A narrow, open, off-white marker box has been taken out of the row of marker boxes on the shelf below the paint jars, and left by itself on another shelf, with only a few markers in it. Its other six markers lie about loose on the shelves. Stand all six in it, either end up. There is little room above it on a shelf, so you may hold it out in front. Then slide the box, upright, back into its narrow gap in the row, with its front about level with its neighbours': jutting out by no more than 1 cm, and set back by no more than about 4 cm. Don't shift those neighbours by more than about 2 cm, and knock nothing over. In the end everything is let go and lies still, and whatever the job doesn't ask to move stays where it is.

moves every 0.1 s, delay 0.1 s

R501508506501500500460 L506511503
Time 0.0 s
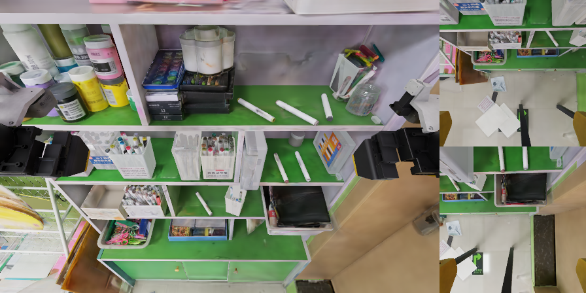C543 R573566307499588547600501499094 L430564306499587549600501501094

R502517512502500500460 L512522507501501500500
R504530521505500500468 L519534509503501499500
R504538526508499500485 L524538509505501499500
R506556536513499500493 L531550511507502498500
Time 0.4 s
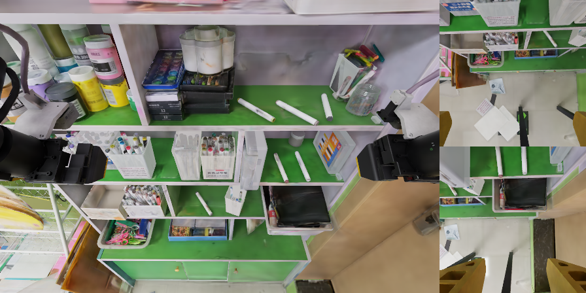C543 R574574313500586550600501499044 L435573310500586551600501498094

R507568544517499501500 L536561514508503498500
R506571542515498502500 L540571514508503497500
R504569537512497503500 L540574514508503497500
R503568537511497503500 L537570513508502497500
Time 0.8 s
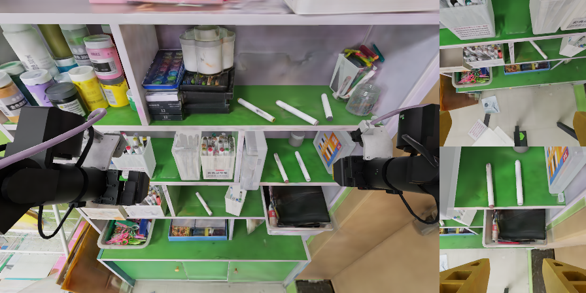C543 R577596330502573568600498499040 L448595317506579561600500490094

R503569537510497503500 L535567513507502497500
R504569536510497503500 L533569513505502498500
R505570537510498503500 L533572512504503498500
R504569537509498503500 L533573512504503498500
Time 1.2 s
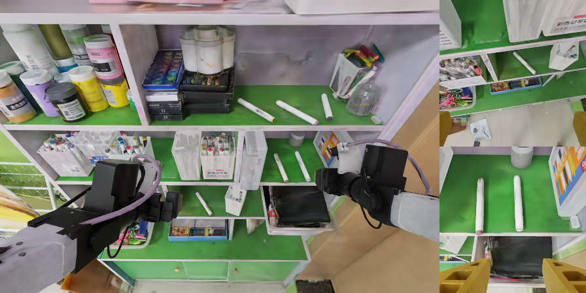C543 R580618346501559580600498501040 L461618325513569571599498484094

R503568538508498504500 L533573511504503499500
R502552531505498504500 L533573511504503499500
R501531531503498503500 L532573511505503500500
R502501527505498501500 L531573511505503500500
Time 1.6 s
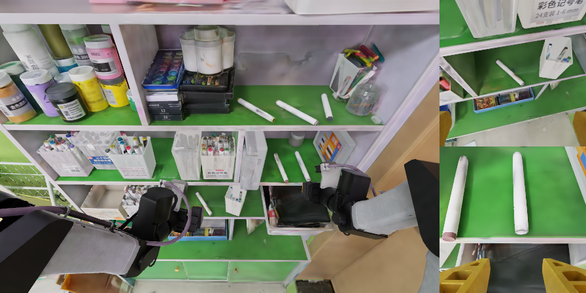C543 R581643355499556583600500502040 L474641331520560577597497478094

R502486523507499500500 L532572514505504500500
R500486515506499500500 L536566521508504499500
R500489512505499501500 L538562524510504498500
R500489512505499501500 L538563523510504498500
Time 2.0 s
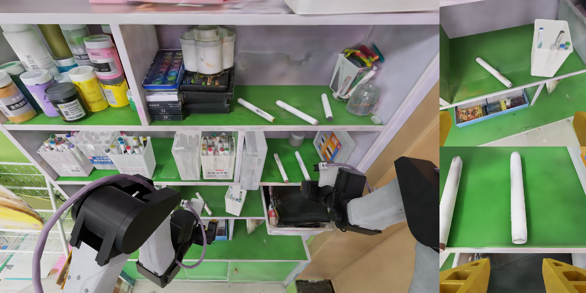C543 R582644358499555584600500501040 L485666336525554580596497472094

R500490512504499501500 L537564522510505499500
R499492509503499501500 L538561525510504499500
R499496505 L538557527510504499500
L532536528508503500500
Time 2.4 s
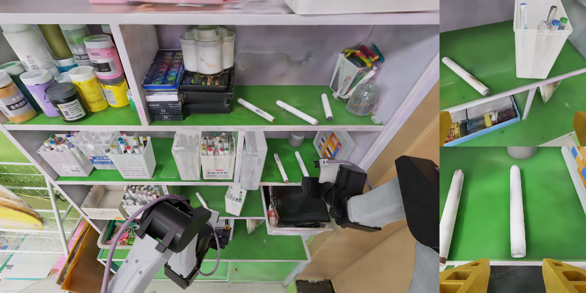C543 R582642361498552586600500502040 L498690343531546584594497467094

L524519527505502501500
L515503519504501501500
L509497511504501501500
L503501503
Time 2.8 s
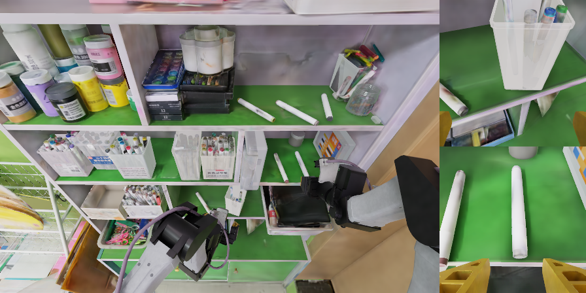C543 R582642361498552586600501502040 L505697350533542585594498465094

L503502501
L503502501
L503502501
L503502501
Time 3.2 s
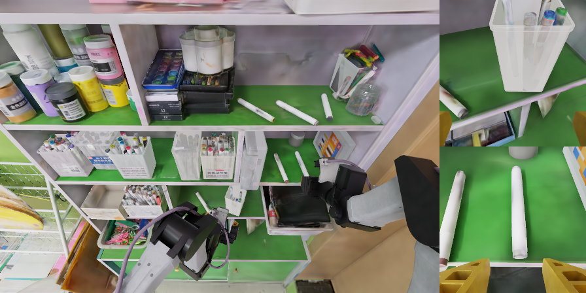C543 R582642361498552586600501502040 L505697351532541585594498465094

L502502499
hold
hold
hold
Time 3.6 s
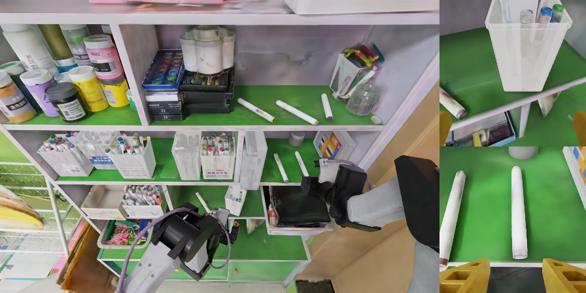C543 R582642361498552586600501502040 L505697351532541585593500464094

hold
R501503504 L505503509
R501506507 L510505517
R501512512500500499500 L516506526
R501516515 L518506530
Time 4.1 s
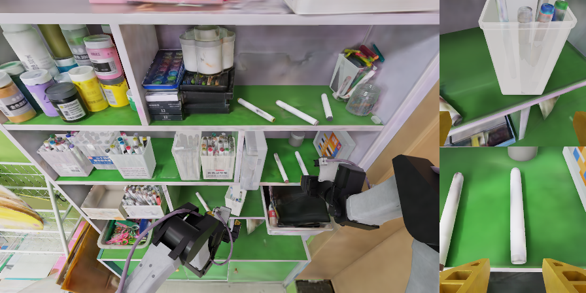C543 R582643363498551586600501502040 L508699354532542585593500464094

R501519518500499500500 L519506532
R500519519 L519506531
R499515515500499499495 L515505529
R497512511500499499495 L512503527
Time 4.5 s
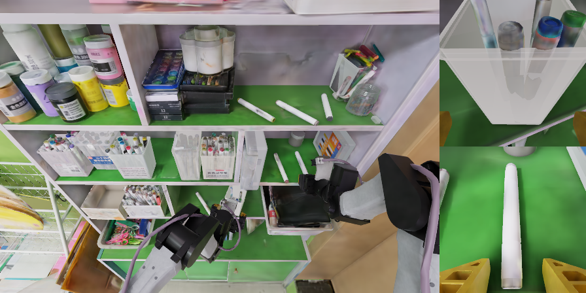C543 R584649369498551586600501502039 L514703365532542585594500465094

R496506507 L508501525
R495505503 L506500524501500498500
R495505499 L503499516
R495505499 L499498509
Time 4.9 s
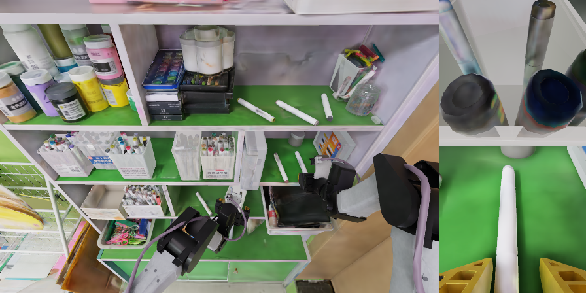C543 R584650372498550587600500502036 L519704372532541585593500464094

R495505499499499500464 L496499504500500499460
R495505498499500500464 L496500503500500499460
R496505498498500500486 L496500503500500499460
R498505497498500500486 L496500503500500499460
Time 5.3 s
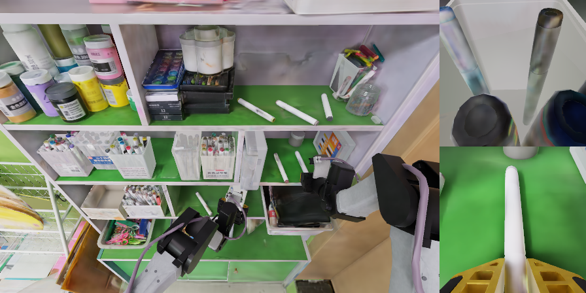C543 R583650372497549587600500503015 L519703373532541586594501465076

R499505497498500500486 L497500503500500499460
R500505497 L497500503
R500504497 L497500502
R500496492500500500490 L498486497502500498490
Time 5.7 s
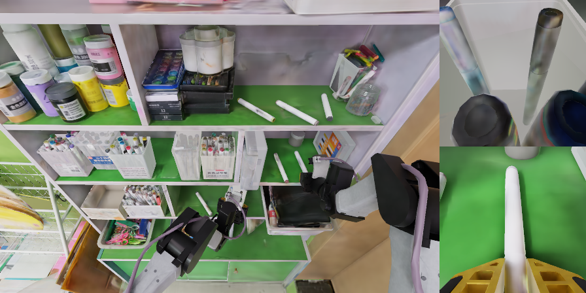C543 R583650372497549587600500503015 L519703374533540585593500464076

R500487488502500500490 L499473493504500497490
R499476477 L498465486505500497490
R499465470503499501490 L500456485505500496490
R495458461498497502490 L499456478505500496490
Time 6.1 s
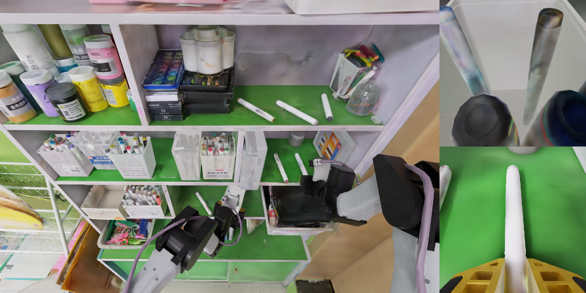C543 R582649367497551586600501503015 L515703368533540586593500464076

R490452455494494503490 L498456473505499496490
R487448450492492504490 L499460469504500497490
R486449448491491504490 L499466465503500498490
R485452445490489504490 L500471462501502502490
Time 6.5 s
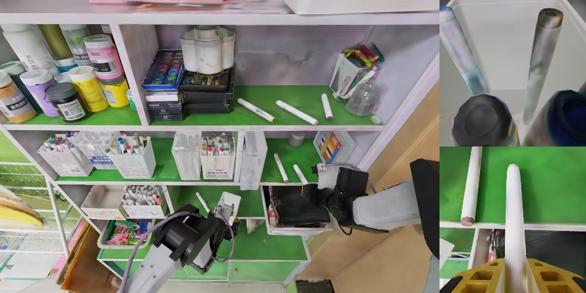C543 R576643349489566575599508507015 L508700354533541585593500463076

R483455444489488504490 L500472461500504505490
R483457445488488505490 L505460455501512513490
R482459446488487505490 L510448450503520520490
R483460450488487506490 L519436453507527525490
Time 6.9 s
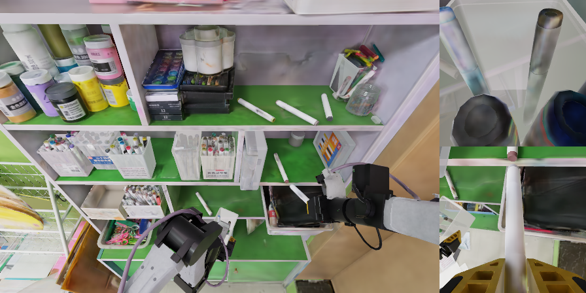C543 R569634326477583551597519514015 L502700334533553578590508457076

R485457458489487506490 L526432458510532526490
R486454463489487506490 L531430471515536525490
R486455462489486507490 L532431481519538524490
R486462469491487506490 L534430495524539521490
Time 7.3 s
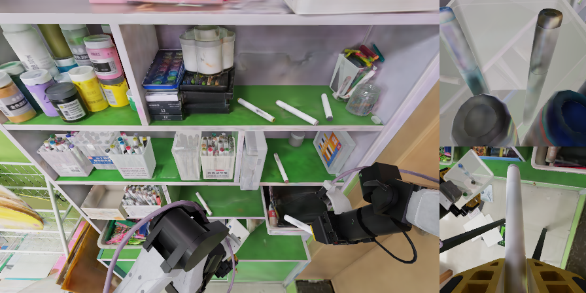C543 R562627303464591519593533517015 L506684320540561568567532432076

R486470476494489506490 L537429503527540520490
R488482493500492504490 L536436505525536515490
R487492505504495503490 L531443505523531512490
R487499514506497502490 L522459501516521507490
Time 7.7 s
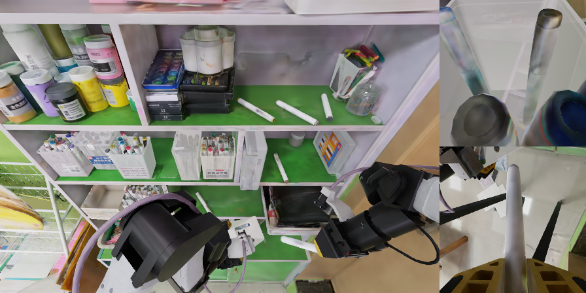C543 R558621293458591500589541520015 L515669320552558563531556423076

R486504517505499503490 L515470500511514503490
R490502515505501503490 L511476501508508500490
R493498509504502503490 L510476502506505498490
R496495506504502503490 L509476503505503497490
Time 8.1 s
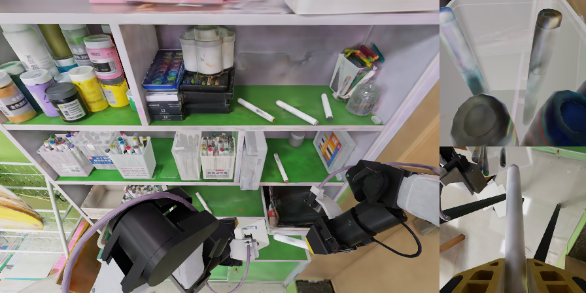C543 R555624296459591500588540523015 L517666320556557559516563424076

R496495505504501503490 L509476503505502496490
R496495505504501503490 L508479503504502496490
R496495505504501503490 L505487500503501497490
R497495503503501502490 L502495498
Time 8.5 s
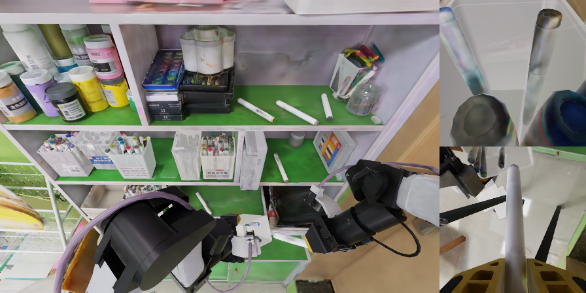C543 R554624296458591501588541523015 L519661321559554560517565426076

R498496502 L500499498
R499496501
R500497501
R500497500
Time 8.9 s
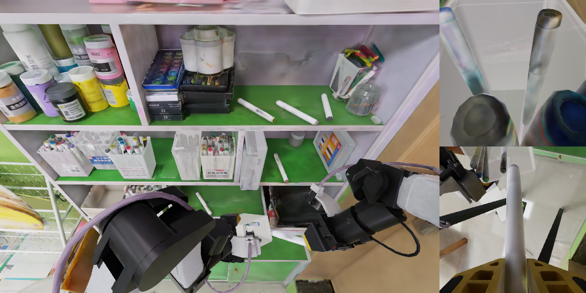C543 R554623297456590502588542523015 L519661321559553561517565426076

hold
hold
hold
hold
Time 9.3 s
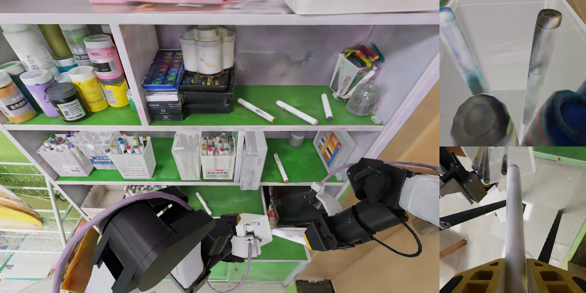C543 R554622297456590504588542523015 L519661321559553561517565426076

hold
R500503502499500500490
R500505504497499500490
R497513511494497501490
R494520518491496501490
R491523526491494501490
R489523530492494501490
R488526537497497500490
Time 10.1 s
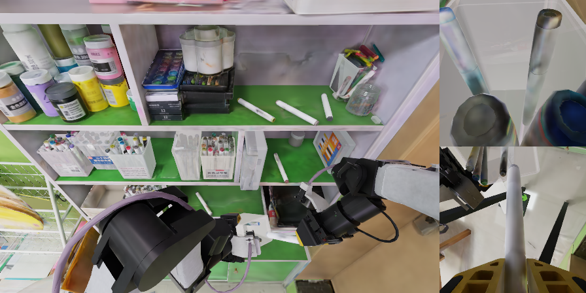C543 R551629302455589492586545524015 L519660321559553561517566426076

R487530542500501499490
R485531537501503499507
R483531531499505499500
R483530519497504499500
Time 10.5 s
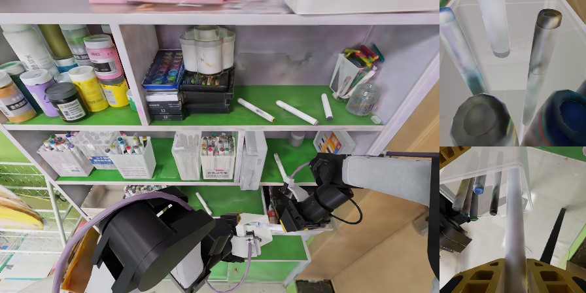C543 R546638313456590493586544526015 L519660321559553561517566426076

R484529513496504499500
R488523505495502499500
R492518500494501499500
R496512501496500500516
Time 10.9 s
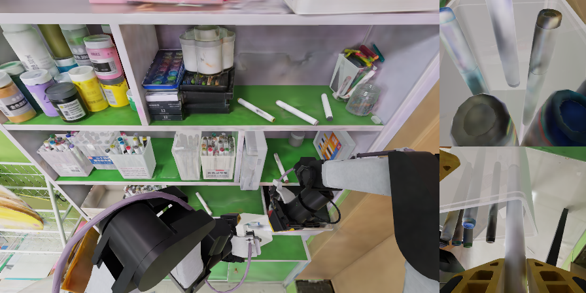C543 R541646316457590491587544523015 L519660321559553561517566426076

R499509504498500500516
R505498502499500500508
R510488499
R517475500503501499500
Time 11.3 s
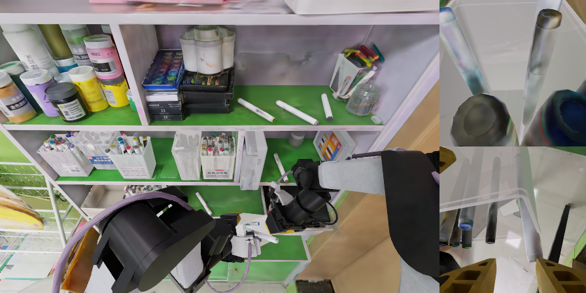C543 R540647314457589488587545521030 L519661321559553561517566426076

R523463504508502499500
R525461521521505496500
R524468532529508493500
R523476538533511491508
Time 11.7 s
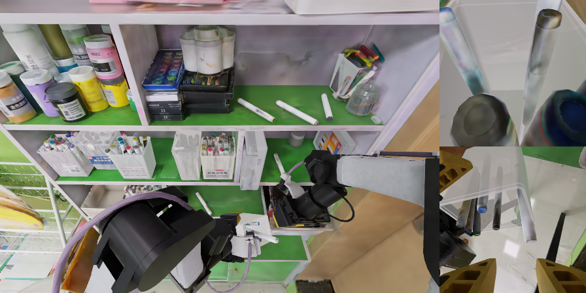C543 R545636318457590503588541525030 L519661321559553561517566426076

R525481538533516490508
R528490539532518490506
R530498538530520490500
R533513538527520491500
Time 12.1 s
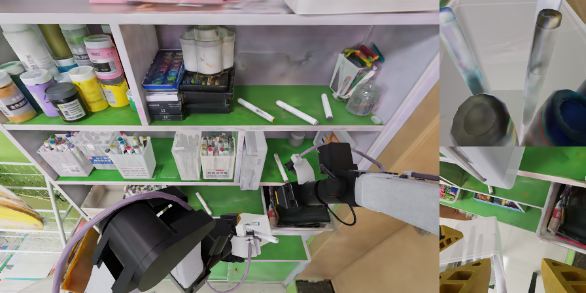C543 R549627335466579551593521529039 L519661321559553561517566426076

R535524538526520491500
R534539539521518492500
R534556535514518493500
R528555526504514495500
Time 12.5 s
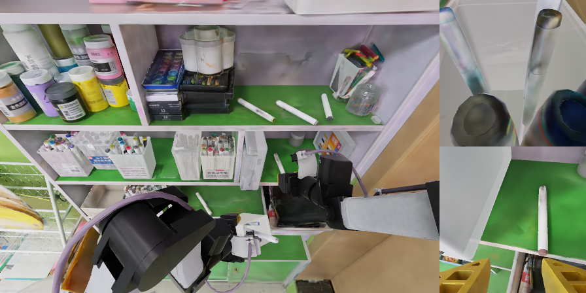C543 R555627353480551584598504521039 L519661321559553561517566426076

R521547519497511497500
R517523516498508498500
R515504516502506498500
R513501511502505498500
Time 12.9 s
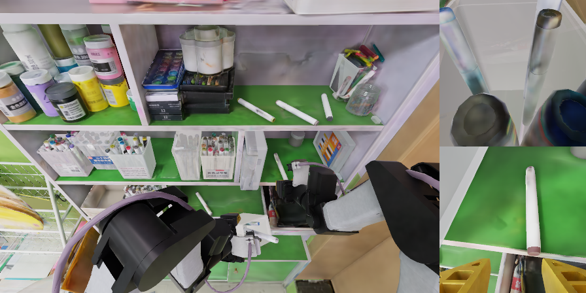C543 R558641357486552585599502515039 L519661321559553561517566426076

R513504508501505498500
R513505508500505499500
R513506507500505499500
R511505505500504499500
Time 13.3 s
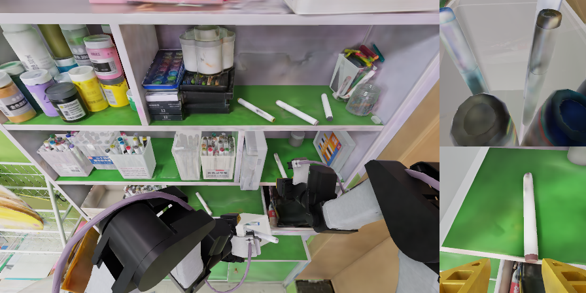C543 R559640359487550585599502514039 L519661321559553561517566426076

R508503503500503499500
R504501502
R502499502
R501500500
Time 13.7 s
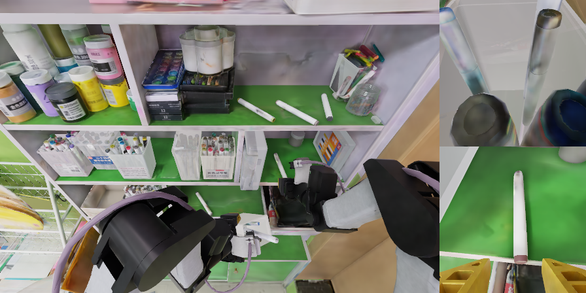C543 R561641360491551586599500511039 L519661321559553561517566427076

hold
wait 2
R499504503
R499507506
R499513511
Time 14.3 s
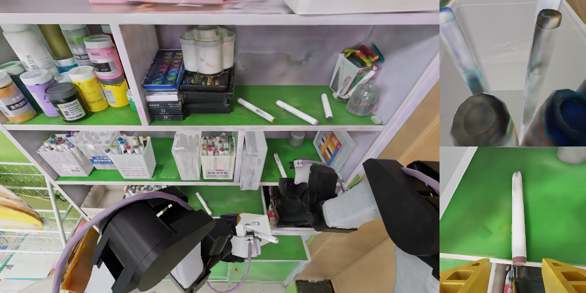C543 R561642360491550586599500510039 L519660321559553561517566427076

R499516515
R499518517
R499519518
R498514515500500500496
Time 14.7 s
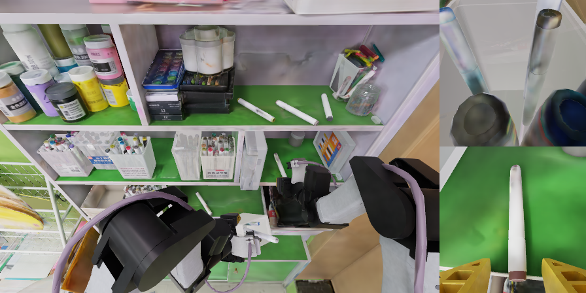C543 R562648365491551586599501510039 L519660321559553561517566427076

R498510512
R498506506500500500462
R497506501499500500464
R497506497498500500487
